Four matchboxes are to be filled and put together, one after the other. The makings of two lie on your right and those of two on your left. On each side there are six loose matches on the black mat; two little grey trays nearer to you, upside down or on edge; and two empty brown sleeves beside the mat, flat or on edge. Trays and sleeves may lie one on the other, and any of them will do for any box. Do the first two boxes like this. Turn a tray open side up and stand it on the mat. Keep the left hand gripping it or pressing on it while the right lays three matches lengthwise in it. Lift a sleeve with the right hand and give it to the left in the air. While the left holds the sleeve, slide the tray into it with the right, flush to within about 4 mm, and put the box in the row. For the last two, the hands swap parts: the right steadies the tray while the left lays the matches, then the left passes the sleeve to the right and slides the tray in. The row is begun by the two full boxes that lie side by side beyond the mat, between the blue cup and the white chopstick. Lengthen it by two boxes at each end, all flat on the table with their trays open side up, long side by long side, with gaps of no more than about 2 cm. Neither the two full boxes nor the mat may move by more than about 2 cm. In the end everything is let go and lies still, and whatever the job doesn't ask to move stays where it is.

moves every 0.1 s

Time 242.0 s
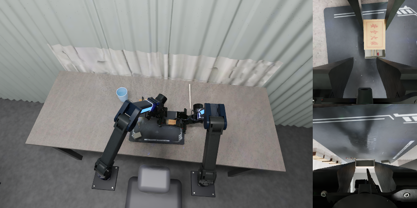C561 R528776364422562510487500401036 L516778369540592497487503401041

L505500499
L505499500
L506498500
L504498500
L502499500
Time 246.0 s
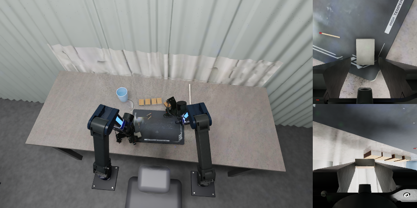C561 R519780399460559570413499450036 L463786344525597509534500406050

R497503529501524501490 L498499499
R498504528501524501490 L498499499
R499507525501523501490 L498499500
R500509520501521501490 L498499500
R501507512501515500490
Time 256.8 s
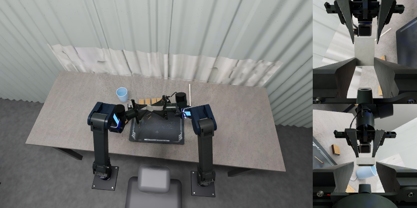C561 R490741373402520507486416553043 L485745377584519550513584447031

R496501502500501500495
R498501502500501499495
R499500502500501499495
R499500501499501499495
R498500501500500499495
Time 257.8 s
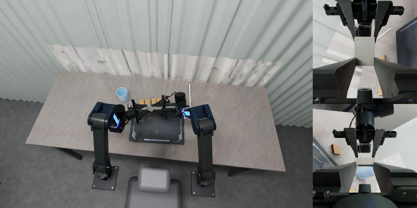C561 R489741374402521508486417554032 L485745377584519550513584447033

L500500500500500500512
R501500500 L500500500500500500508
R502500500502499500490
R506502500507497499490
R511503500511496498490
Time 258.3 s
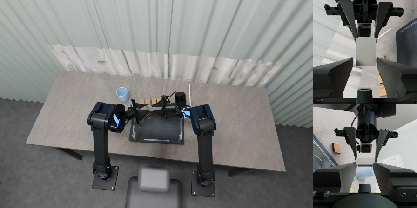C561 R490742374403522507484414549032 L485745377585519550513584447042

R515505500516494497490 L496500498
R517507500519492497490 L493499496
R516509500521491497490 L487498494498499501500
R515513500522490497490 L484498492496498502500
R513516499521490497490 L486507494491495504500
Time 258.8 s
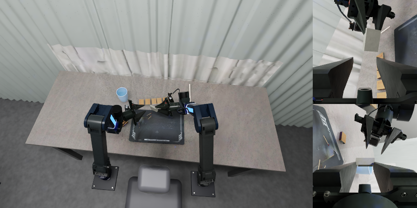C561 R497746374404527503475406523032 L481744375583521551513582445042

R512516499521491497490 L490515497486492506500
R511516499521491497490 L495521502483489508500
R511516501522491497490 L499523505482489508500
R511518501522491496490 L501524507481488508500
R510519501522491496490 L501524508481487508500
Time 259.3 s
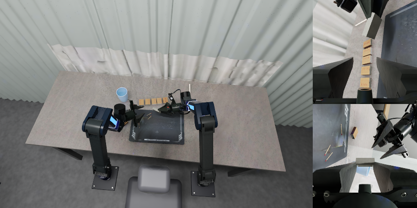C561 R502754375406533499467407485032 L479753376570545555513567427042

R508519501522491496490 L502524508481487508500
R508519502521492496490 L501524507481487508500
R508519502521492496490 L501524507481487508500
R507519503521492497490 L501526506480487508500
R506520503521491497490 L502526505480487508500
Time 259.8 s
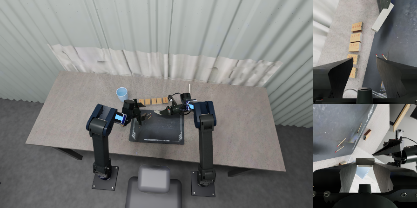C561 R504763375409540499465420451032 L482762380553568551520548415042

R506520503521491496490 L501526504480487508500
R505519502521491496490 L501525504480487508500
R504519503521492496490 L500525503480486508500
R503520503522492497490 L501525502480486509500
R501520503522491497490 L500526501479487509500
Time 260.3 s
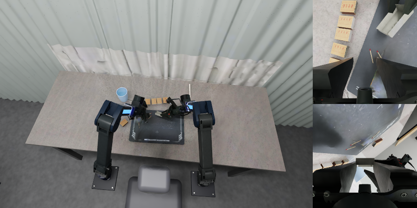C561 R506771377412547502469444423032 L484772384534586538532527409042

R500521501521491496490 L500525500479487509500
R498520501520491496490 L498525499479486509500
R496520501521491497490 L499526497480486509500
R495520501520491497490 L498526496480487510500
R493519501520492496490 L497525495481488509500
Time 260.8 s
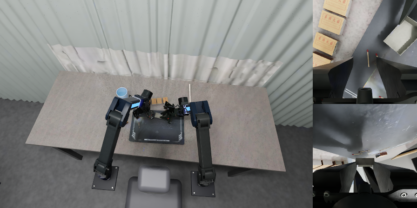C561 R505780378415552506477474406031 L487782388518597518546508412042

R493516500519492497490 L496522493484490507500
R495511500513495498490 L495515491489493505500
R496509499510496498490 L495510492493496504500
R495509499509496498490 L497507495496498503500
R494510498508496499490 L497508495496498503500
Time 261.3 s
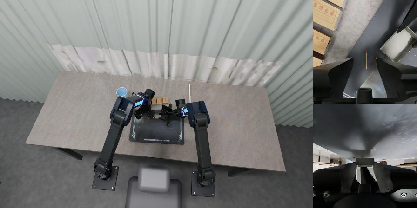C561 R502785379417555511485496401031 L486787387512599509552501415042

R497510498505497500490 L497506495497498502500
R499510498502498500490 L497504495497499502500
R499509498501499500490 L497503495498499502500
R499507498 L497503495498499502500
R499506498 L497503495498499502500
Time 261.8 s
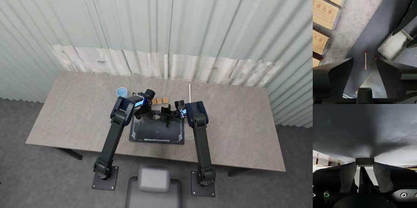C561 R501788379417555511487501401031 L486788387512599508552501415042

R500505498 L497502496498499502500
R500503498 L497502496
R500502498 L498502498
R500502498
R500502498
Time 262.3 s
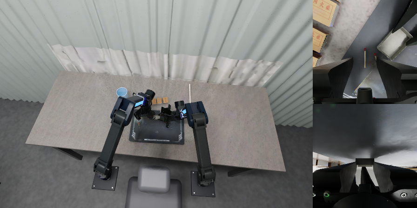C561 R501789379417555511487501401031 L485789386510599507553501415042

R500502498
R500502498
R500502498
R500502498
R500502498
R500502498
R500501498
R500501498
R500502499 L500500500500500500493
L500500500500500500493
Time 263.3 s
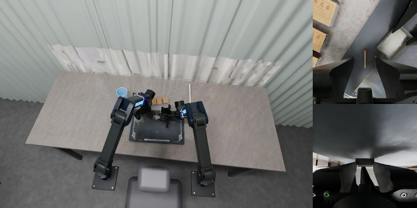C561 R501789379417554511487500401031 L485789386510599507553501415038

R500501500 L500500500500500500486
R501501501 L500500500500500500486
L500502500500500500486
L500504500500500500486
L500506500500500500490
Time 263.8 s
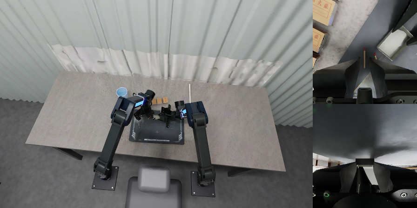C561 R501789379417554511487500401031 L485790386510599506553500415014

L501506501500500499495
L501503501
hold
hold
hold
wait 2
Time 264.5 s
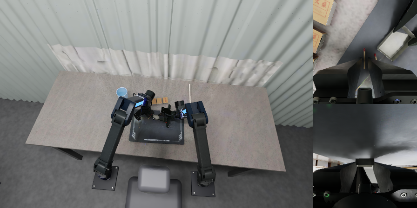C561 R501789379416554511487500401031 L485791385510599506553500415011

hold
hold
R500501500 L501501500500500500495
R500502500 L501501500500500500495
R501502500 L501499499500500500494
L502497498
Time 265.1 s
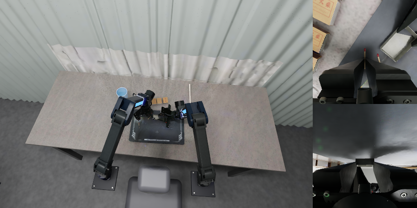C561 R501789379416554511487500401031 L485791387509599508553502415001

R501502500 L504490497500503498500
R501502500 L505483496499505497500
R501502500 L509481497501511496500
L510483496502516495500
L514489493502519494500
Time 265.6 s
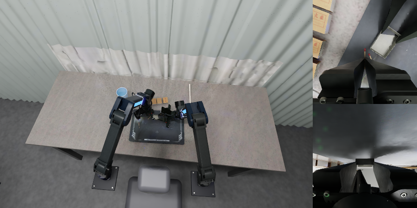C561 R501789379416554511487500401031 L488786384517598505541498409001

R501502500 L516491492502521493500
L517492492503522493500
L517493493503522493500
L517494493503522493500
L517496493503522492500
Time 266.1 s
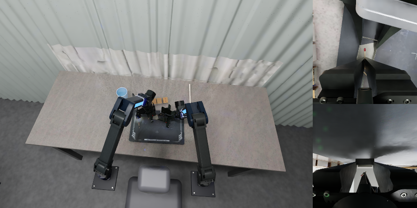C561 R501789379416554511487500401031 L496784379530595499508497400001

L515499493503520493500
L511503494503517494500
L506502497502511497500
L502504500502506498500
L500505501502504499500
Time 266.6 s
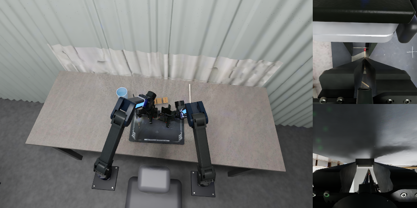C561 R501789379416554511487500401031 L499785377536593495489498401001

L499505501501503500500
L496505502
L495504503
L496503503
L496501503
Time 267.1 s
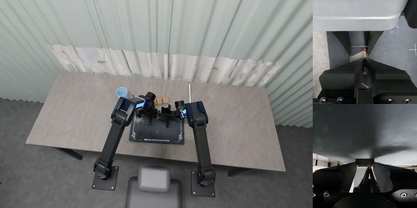C561 R501789379416554511487500401031 L498788377537593494487499401001

L495500503
L496500502
L498500501
hold
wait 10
L500498501501500500510
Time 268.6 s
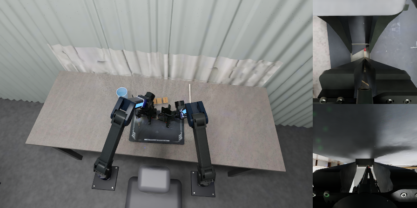C561 R501789379416554511487500401031 L498788377537593494487499401001

L500496501501500500510
L499490501500498500508
L498486500499497500500
L496487500497491501500
L493491500495485502500
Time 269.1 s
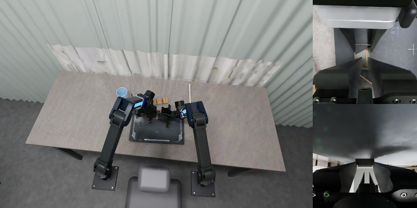C561 R501789379416554511487500401031 L497784378537593496493499400010

L490497500494480503500
L489499501494478503500
L489501502494477503500
L489502503494477503500
L490502502494477503500
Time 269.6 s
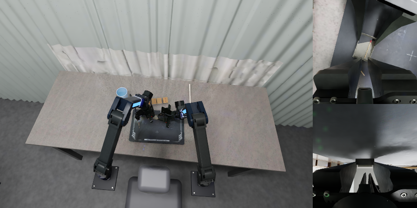C561 R501789379416554511487500401031 L493784378533594499525490404010

L490503502494477503500
L490503502494477503500
L490503502495477502500
L490504501494477502500
L491504501494478502500
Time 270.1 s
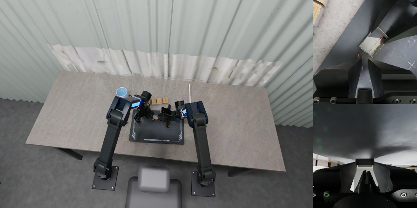C561 R501789379416554511487500401031 L489785379530596502553485417010

L494503501496484502500
L495505500497487502500
L495507499496488502500
L496508498496489501500
L497508497497492501500
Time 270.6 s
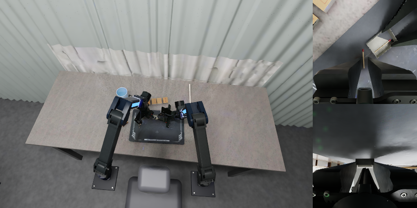C561 R501789379416553511487500401031 L487787380526596503570483430010

L498507498498494501500
L498506498498497500500
L499504497
L500502498
L500502499
L499502498
L499502498
L499501498
